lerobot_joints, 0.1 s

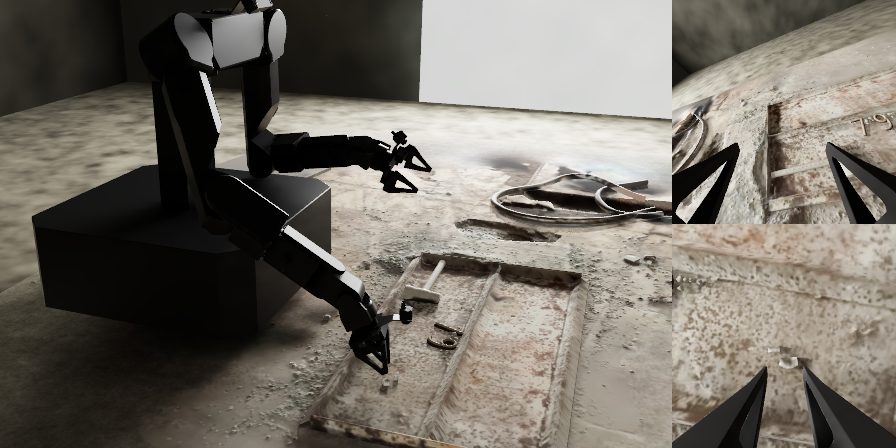R joints -32 25 51 -40 -49 1 30, 511 -298 50, 43 7 -90, 18 -98 1, 40. L joints -4 -11 -5 105 -6 -2 -33, 442 233 296, 93 2 -37, -10 -95 -30, 99. Camera 911 -1661 879, -33 88 -34, 94 35 0
{"right_j1.pos": -32.2, "right_j2.pos": 24.9, "right_j3.pos": 51.2, "right_j4.pos": -39.6, "right_j5.pos": -48.7, "right_j6.pos": 0.7, "right_j7.pos": 30.3, "right_grip.pos": 40, "left_j1.pos": -3.9, "left_j2.pos": -11.3, "left_j3.pos": -4.8, "left_j4.pos": 105.3, "left_j5.pos": -6.2, "left_j6.pos": -1.8, "left_j7.pos": -32.7, "left_grip.pos": 99}

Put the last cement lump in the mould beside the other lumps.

{"right_j1.pos": -30.4, "right_j2.pos": 30.0, "right_j3.pos": 53.0, "right_j4.pos": -51.3, "right_j5.pos": -46.8, "right_j6.pos": 2.6, "right_j7.pos": 33.9, "right_grip.pos": 52, "left_j1.pos": -3.6, "left_j2.pos": -11.1, "left_j3.pos": -5.0, "left_j4.pos": 105.3, "left_j5.pos": -6.4, "left_j6.pos": -1.7, "left_j7.pos": -33.0, "left_grip.pos": 99}
